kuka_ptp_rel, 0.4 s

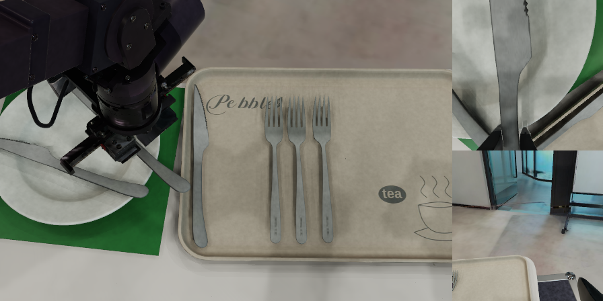R joints -2 2 0 0 3 2, 247 -319 228, 99 -8 -8, -9 -100 -4, 88. L joints -32 129 101 -58 -7 -76, 382 83 77, 6 8 -100, 70 -71 -1, 13. Camera 73 -23 678, 45 0 -89, 1 -100 0

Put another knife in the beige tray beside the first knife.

L: PTP_REL {A1 -8.26, A2 7.12, A3 9.52, A4 -0.70, A5 0.91, A6 25.55}
L: GRIP(0.0)
